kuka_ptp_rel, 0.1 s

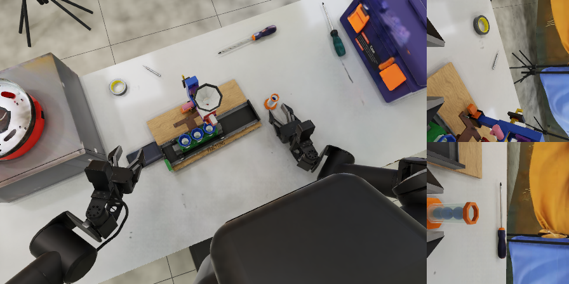R joints 7 -43 56 -76 -36 -43 -34, 337 -271 39, 96 4 -26, 4 -100 0, 45. L joints -65 87 -121 -128 58 -14 24, 343 237 191, 75 -40 -53, -47 -88 0, 57. Camera 158 49 893, 18 -7 -98, -36 -93 0

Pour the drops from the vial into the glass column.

R: PTP_REL {A1 -0.66, A2 0.46, A3 -0.09, A4 0.70, A5 -0.45, A6 0.34, A7 0.64}
R: GRIP(44.2)
L: GRIP(57.9)
